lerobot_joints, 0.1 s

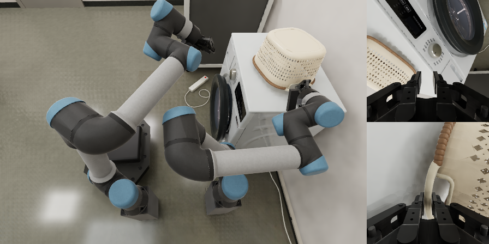R joints -268 -122 125 -123 -36 -157, 343 -564 887, 81 -28 -51, 54 5 84, 11. L joints -220 -79 72 -122 -118 166, 535 -178 978, 12 -72 -69, 62 59 -51, 21. Camera -167 -11 1503, 52 -3 -85, -7 -100 -1
{"right_j1.pos": -268.1, "right_j2.pos": -122.4, "right_j3.pos": 125.0, "right_j4.pos": -123.3, "right_j5.pos": -36.5, "right_j6.pos": -156.6, "right_grip.pos": 13, "left_j1.pos": -220.0, "left_j2.pos": -78.7, "left_j3.pos": 71.7, "left_j4.pos": -121.7, "left_j5.pos": -118.3, "left_j6.pos": 165.8, "left_grip.pos": 24}

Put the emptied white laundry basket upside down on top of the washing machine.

{"right_j1.pos": -265.6, "right_j2.pos": -124.0, "right_j3.pos": 127.5, "right_j4.pos": -131.9, "right_j5.pos": -40.8, "right_j6.pos": -146.8, "right_grip.pos": 0, "left_j1.pos": -220.1, "left_j2.pos": -78.9, "left_j3.pos": 71.9, "left_j4.pos": -121.8, "left_j5.pos": -118.2, "left_j6.pos": 165.7, "left_grip.pos": 24}
